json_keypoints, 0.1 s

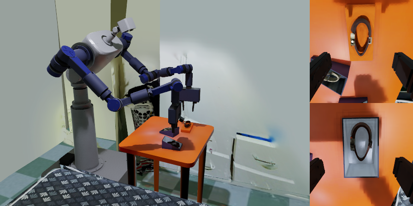R 584 -166 126, 1 1 -100, 6 -100 -1, 62. L 594 124 144, 2 -1 -100, 100 3 2, 58. Camera 1010 -1676 858, -32 88 -34, 94 34 0
{"right": {"points": [583.1, -166.8, 245.9, 581.5, -125.1, 126.1, 586.4, -207.0, 125.7]}, "left": {"points": [591.4, 125.0, 264.3, 632.8, 124.7, 145.1, 554.7, 122.7, 143.6]}}

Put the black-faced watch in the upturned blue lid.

{"right": {"points": [579.9, -166.8, 240.3, 577.1, -125.7, 120.4, 582.1, -207.7, 120.3]}, "left": {"points": [591.6, 125.1, 264.5, 633.0, 124.9, 145.3, 555.0, 122.9, 143.7]}}
